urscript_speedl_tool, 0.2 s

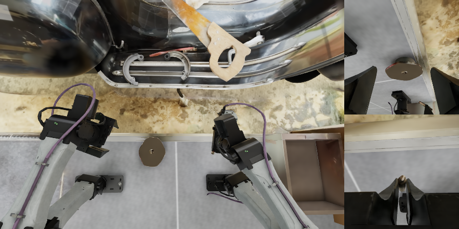R 204 725 19, -3 96 26, 100 5 -7, 12. L -211 688 39, 0 100 0, 34 0 94, 87. Camera 824, 4 98 19, 100 -4 0

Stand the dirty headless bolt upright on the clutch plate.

speedl(in_tool([-0.006, -0.129, -0.018, 0.07, 0.45, -0.16]), a=5) # right
rq_move(255) # right
speedl(in_tool([0.000, 0.000, 0.000, 0.00, 0.00, 0.00]), a=5) # left
rq_move(0) # left
